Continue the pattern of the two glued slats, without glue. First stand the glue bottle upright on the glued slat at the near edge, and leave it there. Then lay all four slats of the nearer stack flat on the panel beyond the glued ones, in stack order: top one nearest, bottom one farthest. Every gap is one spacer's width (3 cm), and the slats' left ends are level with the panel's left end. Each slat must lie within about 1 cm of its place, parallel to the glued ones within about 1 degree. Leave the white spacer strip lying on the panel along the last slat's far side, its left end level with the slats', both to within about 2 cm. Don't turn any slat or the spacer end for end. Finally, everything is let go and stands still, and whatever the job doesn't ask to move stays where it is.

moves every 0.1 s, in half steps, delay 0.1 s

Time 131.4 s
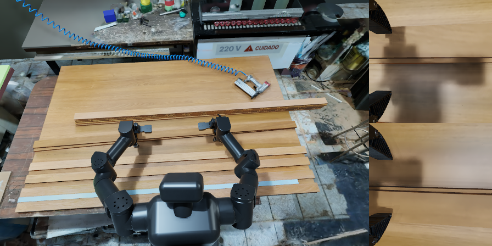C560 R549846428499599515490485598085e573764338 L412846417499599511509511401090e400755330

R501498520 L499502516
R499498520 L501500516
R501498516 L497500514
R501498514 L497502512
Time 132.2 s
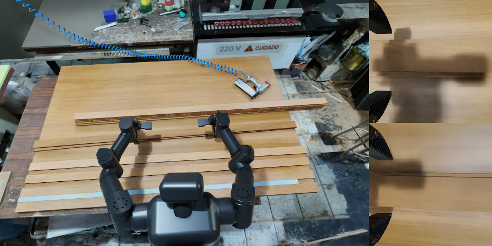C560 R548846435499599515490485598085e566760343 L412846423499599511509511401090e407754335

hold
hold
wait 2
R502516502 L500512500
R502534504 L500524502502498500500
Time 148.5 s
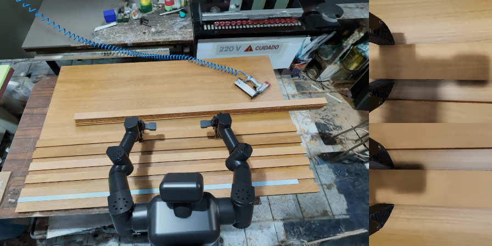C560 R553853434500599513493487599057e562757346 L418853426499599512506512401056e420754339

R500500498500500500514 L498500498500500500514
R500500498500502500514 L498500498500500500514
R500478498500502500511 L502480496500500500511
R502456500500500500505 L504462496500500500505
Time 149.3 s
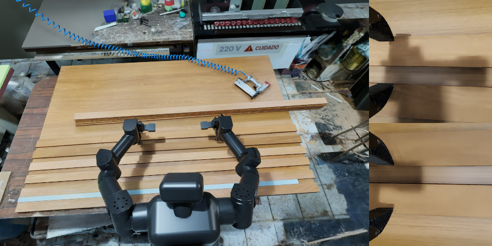C560 R553847425500599512494488599069e576762338 L418846418498599511507512401069e404755332

R497496458498500502474 L512500451498502500473
R500494442498500500474 L511498435498500500473
R501498430498500500480 L512502423496500500480
R497500452498500500492 L510502447496502498493
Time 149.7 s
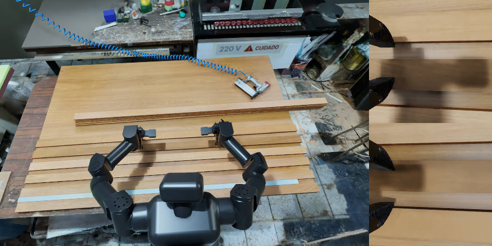C560 R553847414500599510493490599049e584766331 L419846407498599510507510401047e395756325

R501498452 L514500447
R500494440 L509498434498500500500
R501498426496500500500 L512500423
R500498450 L512500447496502500500
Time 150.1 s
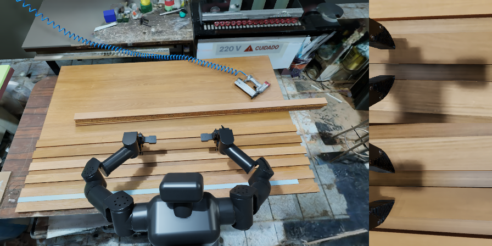C560 R553847402500600509493491599044e591767324 L421846395499600509507509401043e388756318

R499496454 L510502447
R500496440500500500500 L509498434
R499498426496500502500 L510502420496500498500
R502498450 L510500445
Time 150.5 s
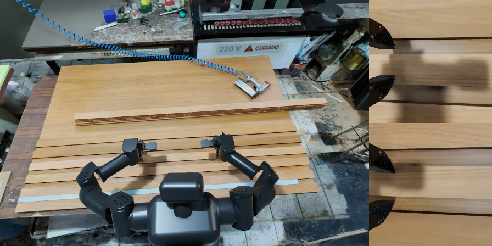C560 R552847392500600507493493599044e596768318 L422846385499600508507508401043e384756313

R501496452 L510500447
R500496440500502500500 L511498437498502500500
R499498428498500500500 L512500421
R499498452 L510500445496502500500
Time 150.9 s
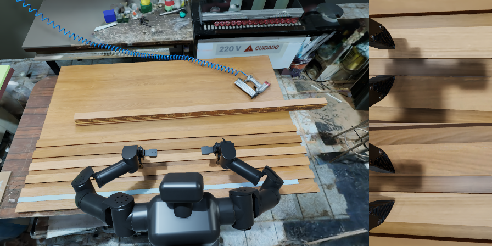C560 R552847378500600505494495600044e601768311 L424846371499600506507506400043e379755306

R500498450498500500500 L510500445e490506471
R500496438 L509498434496500500500e486504465
R499498426496500500500 L512502417494500498500
R500500450 L508498444
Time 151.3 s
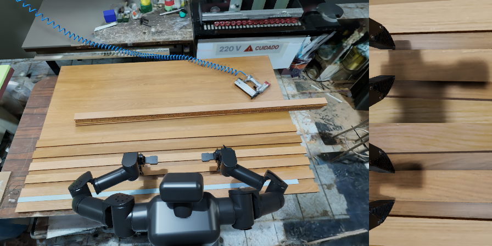C560 R552846367500600504494496600044e605767305 L425846359499600504506504400043e377756300

R500498450 L508498446
R500496438498500500500 L509498434498500500500
R497500424 L512500421
R500498450 L510500443496502500500
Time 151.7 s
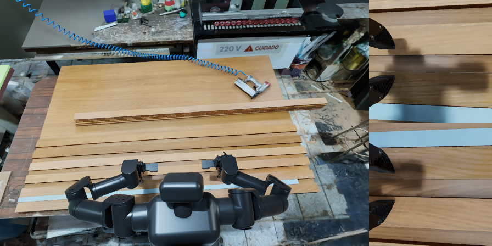C560 R552846355500600502493498600044e608765300 L426846348499600503507503400043e374755295

R499502452 L508502446
R503504454 L506504446
R502506448496500500500 L506508442
R503504460 L505506454
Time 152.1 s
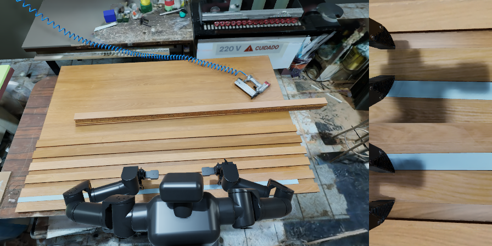C560 R552847345500600501493499600044e611764295 L427847338499600502506502400043e373754291

R502502470 L505502462496500500500
R502502474 L504502468
R501500486 L503500480
R501500490 L501500484
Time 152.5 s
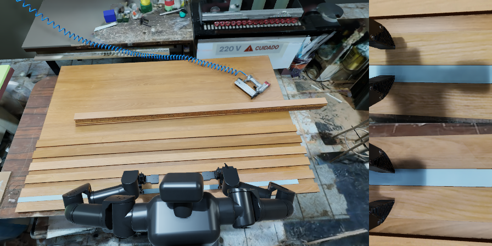C560 R552849339500600500493500600044e612763293 L428848331499600501506501400043e372754288

R503500490 L501500484
R503500486 L501502480
R503500486 L501502480
R501502486 L501502480
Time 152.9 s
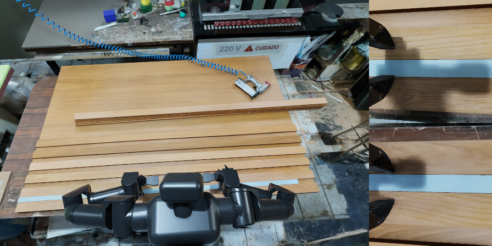C560 R553849336500600500493500600044e612763292 L428849329499600501506501400043e372754287

R501500488 L503500482e499504484
R502498494 L503498488e499504486
L505498490
R502498504 L504498496
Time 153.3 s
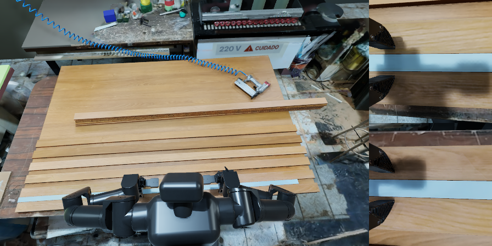C560 R553850334500600500493500600044e613763291 L428849327499600501506501400043e372755285

R500496504 L504498496
R502496504 L502496496
R500496504 L502496496
hold
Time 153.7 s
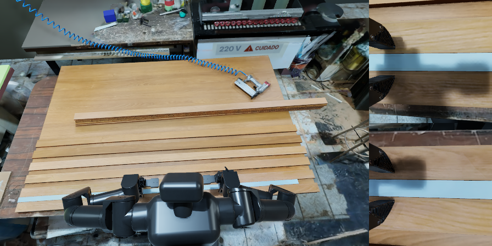C560 R553849334500600500493500600044e613763291 L428849327499600501506501400043e372755285

hold
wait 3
R500502500 L500502502
L500504502
L500506502
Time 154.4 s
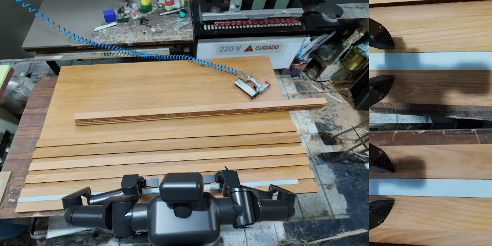C560 R553849335500600500493500600044e613763291 L428849326499600500506500400043e372755285

R500502500 L500506500
L500506500
L500504502
L500504502
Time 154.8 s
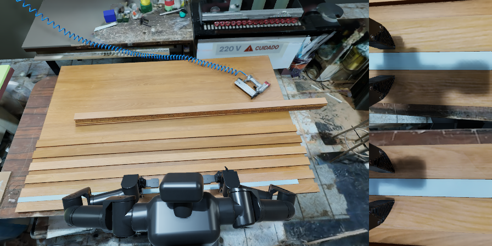C560 R553849335500600500493500600044e613763291 L428850326499600500506500400043e372755285

L500504502
L500504502
L500504502
L500506500
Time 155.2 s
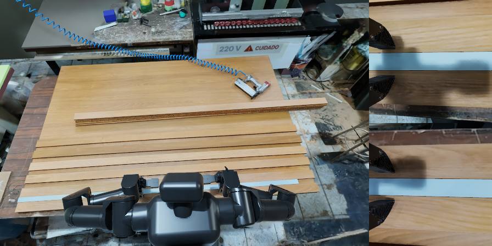C560 R553849335500600500493500600044e613763291 L428850327499600500506500400043e372755285

L502506500
L500500500
hold
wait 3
L500500500500500500475
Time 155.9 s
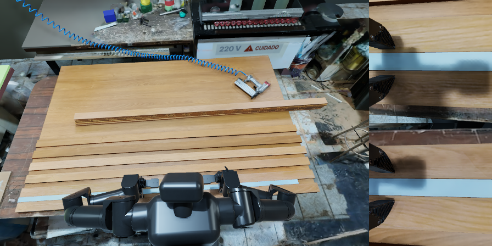C560 R553849335500600500493500600044e613763291 L428851327499600500506500400043e372755285

L500500500500500500475
L500502498500500500481
L500502496498500500490
L500502496498500500490
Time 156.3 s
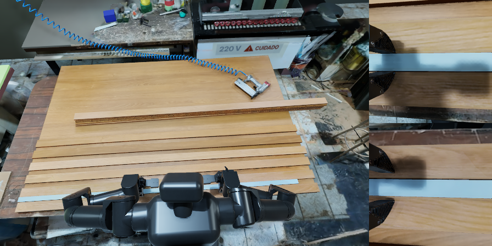C560 R553849335500600500493500600044e613763291 L428850327499600501506501400029e372755285

L500502496498500500490
L502490498
R500500502 L502478498
L504478502
R500500502500500500479 L504488502
R500500502500500500479 L504496502
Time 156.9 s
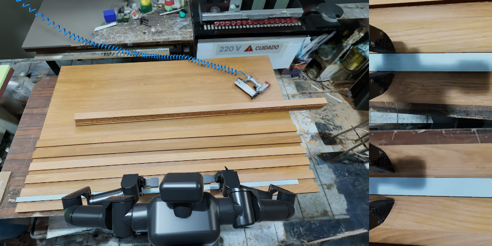C560 R553849335500600500493500600042e612763291 L428848327499600500506500400029e372754285

R500500500500500500485 L504496502
R500500502500500500494 L504496502
R500500502500500500495 L504496502
R502500502500500500495 L504496502
R502500500500500500505 L502498502
R500480504 L502484506
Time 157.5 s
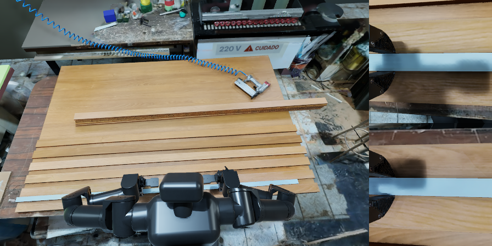C560 R553849335500600500493500600029e613763291 L428848327499600500506500400029e372754286

R499458508 L501470510
R497468510 L499478510
R496488506 L498494506
R496496500
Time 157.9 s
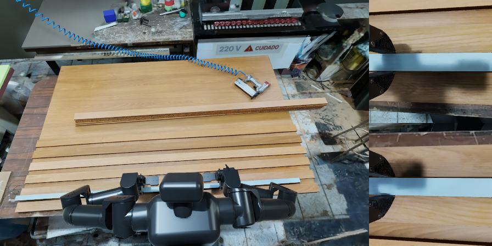C560 R553845336501600500494500600029e613761292 L429844328500600500506500400029e371753287

R498496500
R498496502
R496496502
R496498502
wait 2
R496498522502500500500 L498500522502500500490
R497496542504500500500 L497500542504500500490
R498496562508500501500 L497496564508500499490
R497496572508500501500 L499494574508500499490
